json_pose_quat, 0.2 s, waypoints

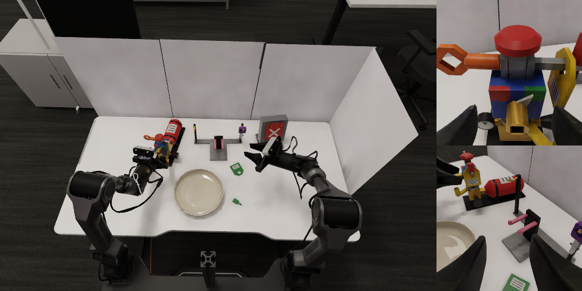R 368 -139 226, 48 81 -33, 86 -51 -1, 36. L 410 236 113, 91 -15 -39, -17 -99 -1, 62. Camera -153 -35 1028, 55 2 -83, 5 -100 1
{"right": {"position": [0.368, -0.139, 0.226], "rotation": [0.290, -0.711, -0.402, -0.499], "gripper": 0.036}, "left": {"position": [0.410, 0.236, 0.113], "rotation": [0.044, 0.830, -0.072, 0.552], "gripper": 0.062}}

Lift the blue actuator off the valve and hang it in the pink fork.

{"right": {"position": [0.368, -0.139, 0.225]}, "left": {"position": [0.423, 0.232, 0.116], "rotation": [0.046, 0.823, -0.073, 0.561]}}
